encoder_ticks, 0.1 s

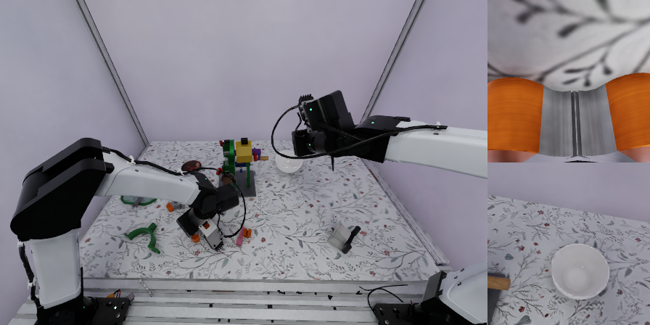R joints 43 89 77 -24 31 13, 391 -162 273, 84 9 -53, 17 -98 11, 48. L joints -54 115 71 -54 -29 74, 253 191 34, 31 40 -87, -77 64 2, 56. Camera -74 2 598, 74 3 -67, 2 -100 -2
2535,3063,2921,1778,2405,2200,48,1428,3362,2856,1434,1714,2888,56

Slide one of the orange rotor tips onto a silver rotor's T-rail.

2535,3063,2921,1778,2405,2200,49,1400,3331,2934,1307,1728,2833,57
